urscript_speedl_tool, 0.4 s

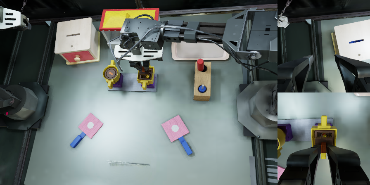R -117 716 356, 1 100 1, 99 -1 -13, 8. L -542 623 515, 7 90 43, 99 0 -16, 44. Camera 854, -17 92 35, 98 18 0

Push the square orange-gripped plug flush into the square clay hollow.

speedl(in_tool([-0.001, 0.005, 0.009, 0.02, -0.02, 0.05]), a=5) # right
rq_move(255) # right
speedl(in_tool([0.000, 0.000, 0.000, 0.00, 0.00, 0.00]), a=5) # left
rq_move(80) # left
